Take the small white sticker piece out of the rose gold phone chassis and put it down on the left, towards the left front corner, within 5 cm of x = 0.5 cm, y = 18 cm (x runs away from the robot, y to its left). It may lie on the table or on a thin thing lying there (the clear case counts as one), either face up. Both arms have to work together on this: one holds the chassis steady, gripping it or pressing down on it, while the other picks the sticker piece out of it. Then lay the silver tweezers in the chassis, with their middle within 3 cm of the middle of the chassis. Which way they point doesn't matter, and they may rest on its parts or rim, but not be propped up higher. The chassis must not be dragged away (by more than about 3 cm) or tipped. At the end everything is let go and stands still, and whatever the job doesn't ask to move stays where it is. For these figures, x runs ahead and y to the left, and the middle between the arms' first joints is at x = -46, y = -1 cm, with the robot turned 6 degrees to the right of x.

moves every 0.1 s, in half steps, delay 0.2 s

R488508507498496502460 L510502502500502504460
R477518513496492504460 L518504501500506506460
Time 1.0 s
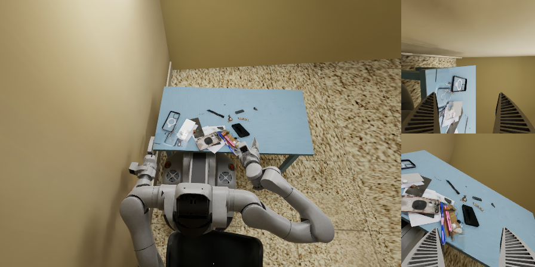C562 R565795392502562578587461529119e619761277 L435805395504536593502407536117e444768232

R455528528494484508460 L534508502501512512460e446498496
R440536539493478512460e512480534 L546514504501516518460e430500499
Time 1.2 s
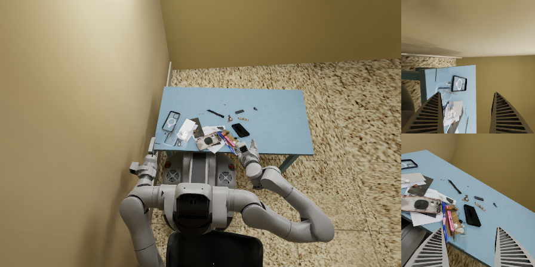C562 R563798393499564577587463532075e619761279 L437805395505535593504406535075e443768232

R428534553487476513460e523452571 L560518503501520522460
R416546552478474511478 L570520505501522526460
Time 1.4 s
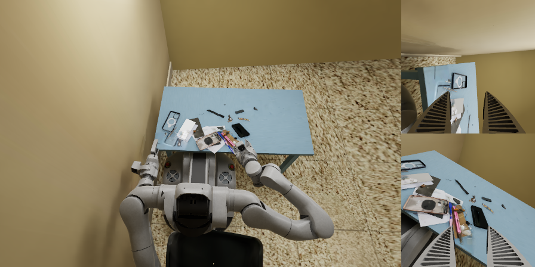C562 R557801397490565575586467540041e620759283 L441806396507535593512407534044e438768232

R432524551484478507493 L576518507501524528472e453522518
R452510542488484503500 L578518506501526528491e449528524
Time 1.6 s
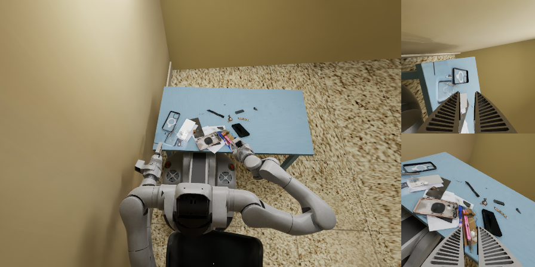C562 R547807402478572566582477552019e623752294 L450809396512536592526409532004e433770233

R465506530490488500500 L578518506503526528500
R473494531494492498500 L580518508503526528500
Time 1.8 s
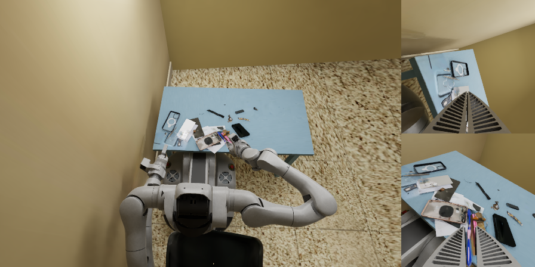C562 R543810404475575562580480556019e623749300 L455810397515537592535411530000e430772235

R476476543498492498500e500504588 L578518508501526528500
R474468551498490496500e485542611 L576518509501526528500
